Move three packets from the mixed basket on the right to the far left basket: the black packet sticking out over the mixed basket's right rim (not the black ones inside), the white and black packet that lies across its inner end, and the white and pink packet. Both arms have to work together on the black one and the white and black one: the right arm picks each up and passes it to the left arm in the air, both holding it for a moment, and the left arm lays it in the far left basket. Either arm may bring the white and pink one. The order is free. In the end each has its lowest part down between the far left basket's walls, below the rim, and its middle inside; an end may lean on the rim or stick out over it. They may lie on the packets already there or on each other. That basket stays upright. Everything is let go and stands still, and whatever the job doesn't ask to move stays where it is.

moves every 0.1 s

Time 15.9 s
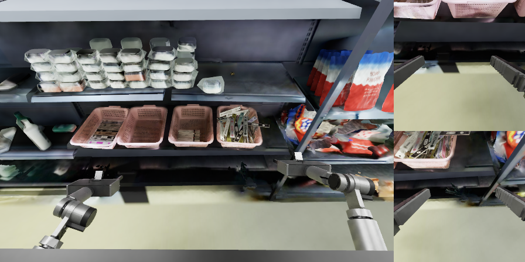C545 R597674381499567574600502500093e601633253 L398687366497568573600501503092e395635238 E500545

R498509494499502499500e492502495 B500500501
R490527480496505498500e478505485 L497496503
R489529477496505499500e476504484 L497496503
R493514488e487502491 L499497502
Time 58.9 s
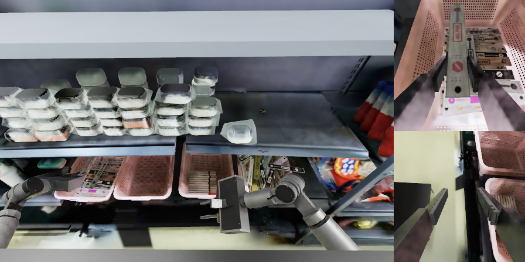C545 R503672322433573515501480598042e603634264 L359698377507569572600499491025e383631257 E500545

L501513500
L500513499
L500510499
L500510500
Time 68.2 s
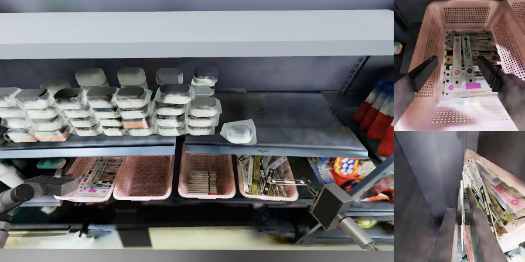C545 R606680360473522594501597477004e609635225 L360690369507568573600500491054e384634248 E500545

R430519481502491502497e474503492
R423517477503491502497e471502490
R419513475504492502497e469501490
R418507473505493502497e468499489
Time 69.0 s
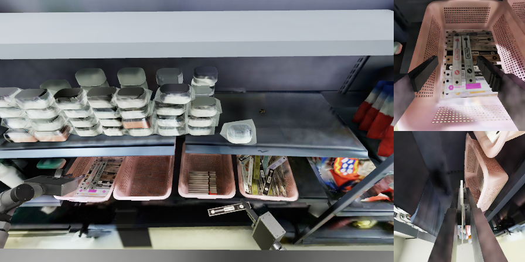C545 R540685338453506588502600494004e583635217 L360690369507568573600500491054e384634248 E500545

R441487478506498502497e473493493
R451486481505499501497e477494494
R462487485504500501497e482494494
R472491489503500501497e487495497
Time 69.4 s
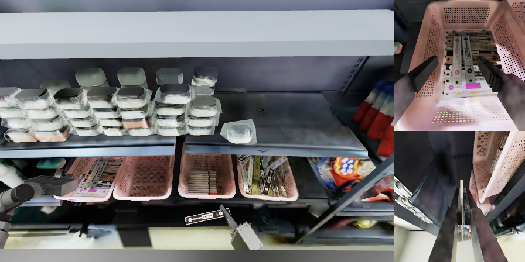C545 R520680330451499587500600501004e574632214 L359690369507568573600500491054e384634248 E500545

R484495494e492497498
R495497498e497498499
hold
hold
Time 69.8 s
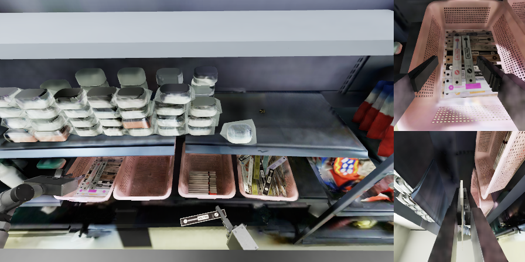C545 R517679329451498587500600502004e572632214 L359690369507568573600500491054e384634248 E500545

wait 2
L506500501500501500500e501500501
L522500503499505501500e502500502
L542499505498510501500e501500502
L562498505498515500500e502501503
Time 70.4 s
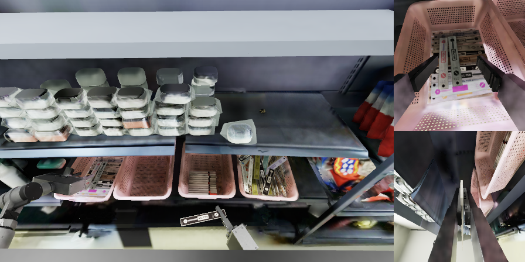C545 R517679329451498587500600502004e572632214 L373690371514569571598500480054e384634248 E500545

L579498501498519501500e504501503
L592497495498521501500e505502503
L602494488498524501500e506502504
L608492478498526501500e507502505
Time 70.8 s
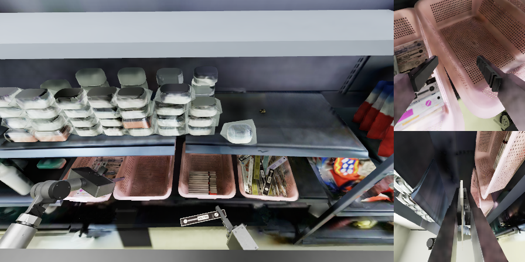C545 R517679329451498587500600502004e572632214 L414688367536572560586500449054e387635250 E500545

L610488468499526500500e507502504
L608485459500526499500e508502504
L602484451500526499500e509502504
L592482445500525499500e509502504
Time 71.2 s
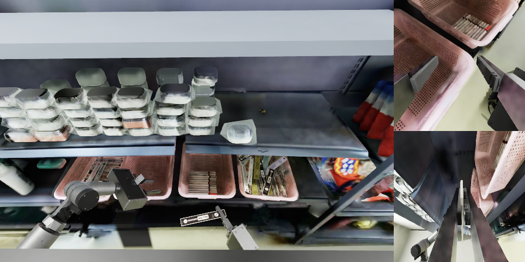C545 R517679329451498587500600502004e572632214 L459682349557571541559500419054e390636252 E500545

L581480442501523499500e509502503
L569480443501521499500e508502503
L556480448501518499500e508501503
L542483456501514499500e506501501
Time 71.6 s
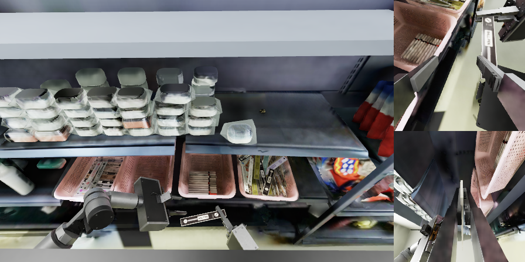C545 R517679329451498587500600502004e572632214 L487673326567570524533500406054e393636253 E500545

L529488466501510499500e504501500
L516493480501506499500e502500500
L505497493e501500500
hold
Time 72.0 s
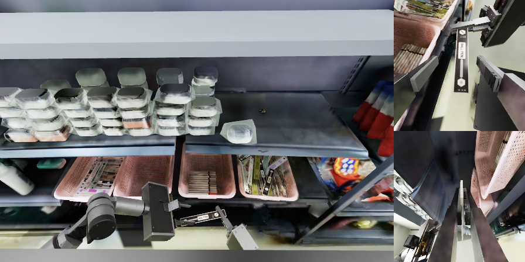C545 R517679329451498587500600502004e572632214 L494670319570569519526501403054e394637253 E500545

hold
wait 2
L501504500
L502507500
L502508499500501500500
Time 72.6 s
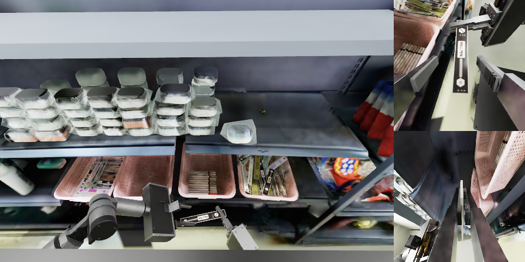C545 R517679329451498587500600502004e572632214 L494672318570569519525501403054e395637252 E500545

L502507499
L501506499
L501505499500501500500
L501505500
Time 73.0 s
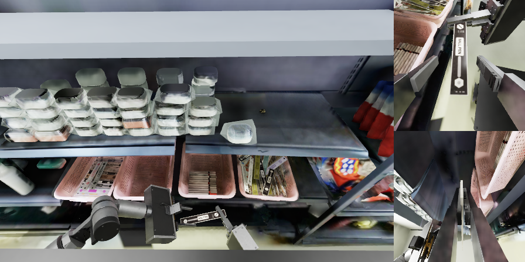C545 R517679329451498587500600502004e572632214 L495675318570569518524500403054e395637252 E500545

L501504500
L501503499
L501504500500501500500
L501504500
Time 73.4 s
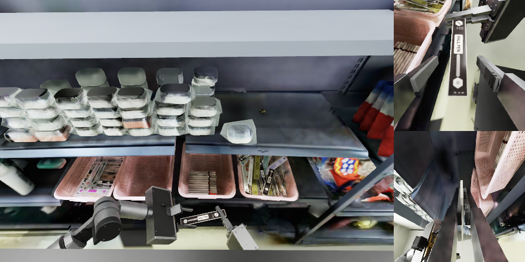C545 R517679329451498587500600502004e572632214 L495677317570569517524500403054e395637252 E500545

L501504499
L501503500
L501503500
L501503500500501500500
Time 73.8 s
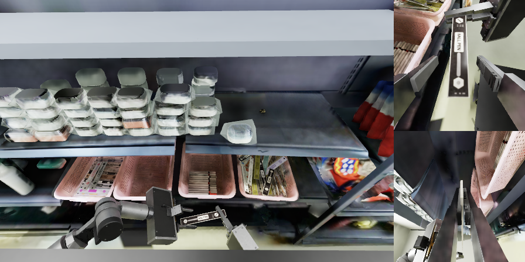C545 R517679329451498587500600502004e572632214 L496678317570569517523500403054e395637252 E500545

L501504499
L501504499
L501503500
L500502500500501500461
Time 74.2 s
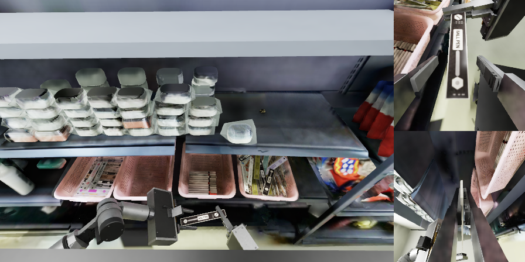C545 R517679329451498587500600502004e572632214 L496680317571569516522500403049e395637252 E500545

L500500500500501500461
L500499500500500500472
L500500500500500500485
L500500500500500500491
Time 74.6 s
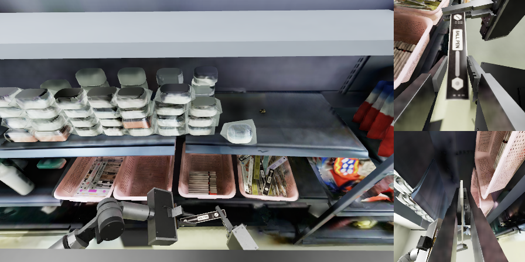C545 R517679329451498587500600502004e572632214 L496680317571569516522500402025e395637252 E500545

L500500500500500500491
L500500500500500500491
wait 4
R500500500500500500540
R500500500500500500540
R500500500500500500540
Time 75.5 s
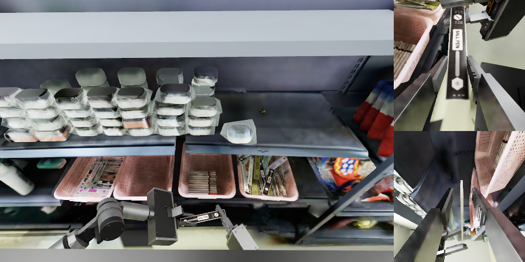C545 R517679329451498587500600502025e572632214 L496680317571569516522500402025e395637252 E500545

R500500500500500500535
R500500500500500500522
R500500500500500500509
hold
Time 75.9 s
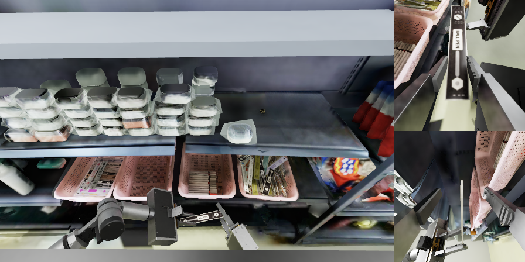C545 R517679329451498587500600502060e572632214 L496680317571569516522500402025e394637252 E500545

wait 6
L495501507500497501490e500500500
L480507527499490501490e498499500
L458513551499482501490e495499499
L435517568498474502490e492498499
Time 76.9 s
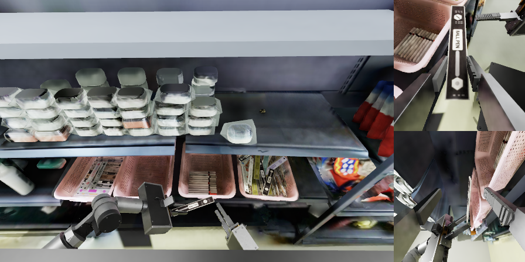C545 R517679329451498587500600502060e572632214 L483684333565570529541499409025e393636252 E500545

L414518577498469502490e491497499
L394517579499465501490e491497497
L378514572500462500490e490497496
L369510559501462500490e491497496
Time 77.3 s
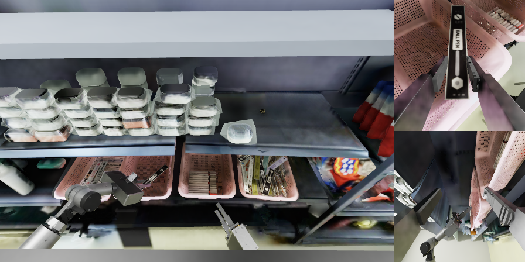C545 R517679329451498587500600502060e572632214 L435692364540572557583498444025e389635251 E500545

L368506544502464499490e492497496
L377503528502468498490e493497497
L395499515503473499490e495498498
L420498507503479499490e496498498
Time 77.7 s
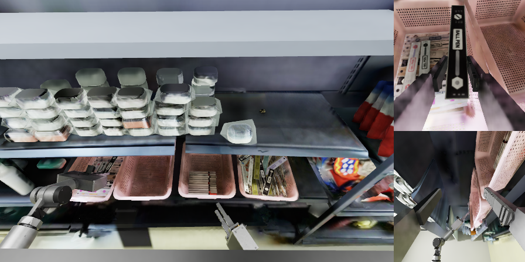C545 R517679329451498587500600502060e572632214 L385693375511569571599498486025e387635249 E500545

L453499502501488499490e497499499
L484499500500496500490e499499500
L498499500
hold
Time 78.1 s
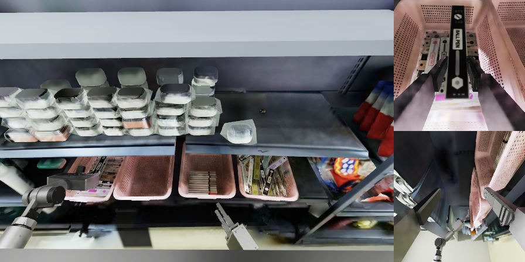C545 R517679329451498587500600502060e572632214 L377694375506569572600498493025e386634249 E500545

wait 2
L500506500
L500512500
L500513500
L500513500
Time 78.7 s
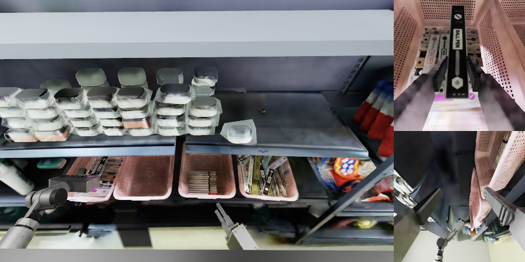C545 R517679329451498587500600502060e572632214 L377697375506569572600498494025e386634249 E500545

L500513500
L500513500
L501509500
L501509500
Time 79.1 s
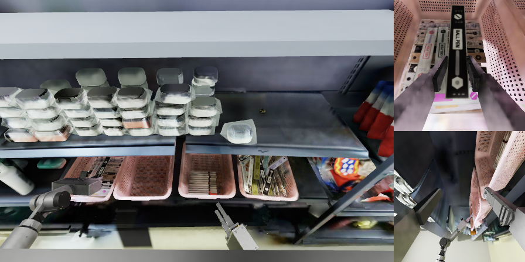C545 R517679329451498587500600502060e572632214 L377703375506569572600498494025e386634250 E500545

L500512500
L500513500
L500513501
L500513501
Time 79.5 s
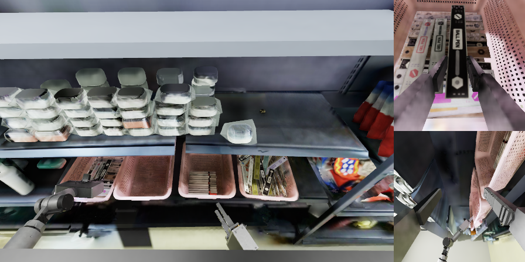C545 R517679329451498587500600502060e572632214 L377709375506569572600498494025e386634252 E500545

L500512500
L501509500
L501503500500500500514
L500500500500500500514
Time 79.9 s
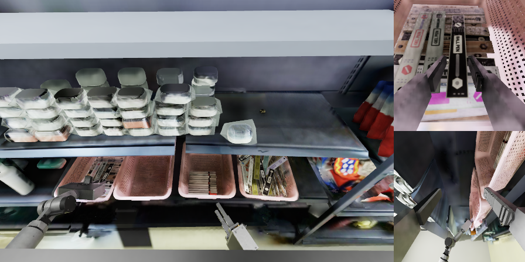C545 R517679329451498587500600502060e572632214 L377712375506569572600498494034e386634253 E500545

L500500500501500500508
hold
hold
hold
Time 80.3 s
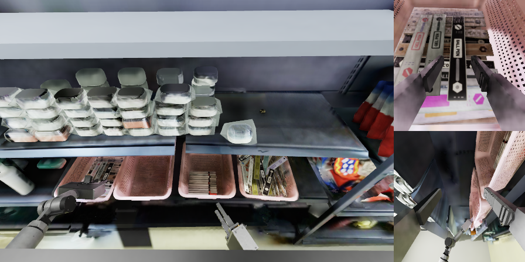C545 R517679329451498587500600502060e572632214 L377712375506568573600498494038e386634252 E500545

L500479494
L500459487
L499460476499500500514
L500463469500500500514
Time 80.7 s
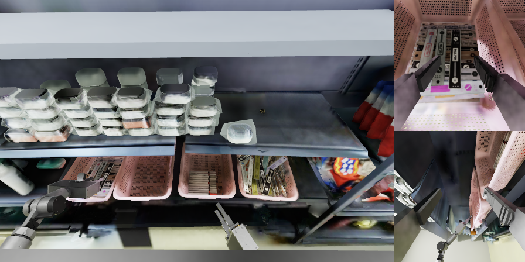C545 R517679329451498587500600502060e572632214 L378699370507568573600497493046e387635244 E500545

L500464467500500500508
L499466465
L500479481
L500496495
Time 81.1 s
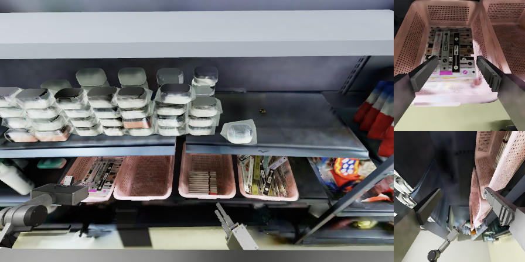C545 R517679329451498587500600502060e572632214 L377685358506568573600498493053e386635231 E500545

hold
hold
hold
hold
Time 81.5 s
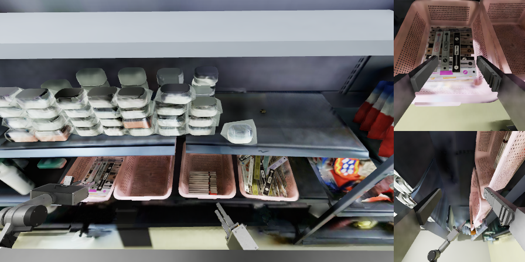C545 R517679329451498587500600502060e572632214 L377685358506568573600498493053e386635231 E500545

hold
hold
hold
hold
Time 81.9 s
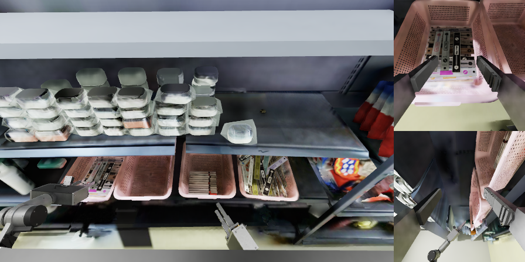C545 R517679329451498587500600502060e572632214 L377685358506568573600498493053e386635231 E500545

hold
hold
hold
hold
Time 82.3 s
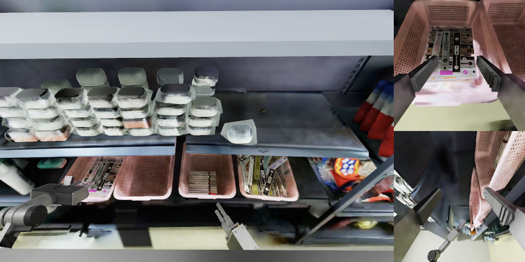C545 R517679329451498587500600502060e572632214 L377685358506568573600498493053e386635231 E500545

done
